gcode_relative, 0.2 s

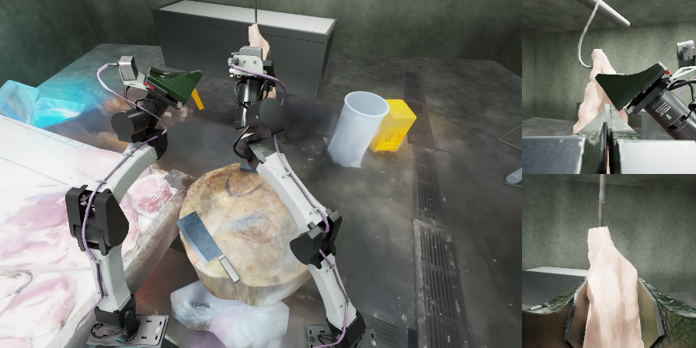R 482 -34 605, 73 -7 68, -12 -99 3, 46. L 439 118 567, 19 -65 74, -96 -26 2, 0. Camera -126 -62 825, 69 1 -73, 5 -100 2

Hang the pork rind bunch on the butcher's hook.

T1 G91 G1 X1.3 Y-0.2 Z-0.2 A0.3 B-0.1 C-0.1 S10.2
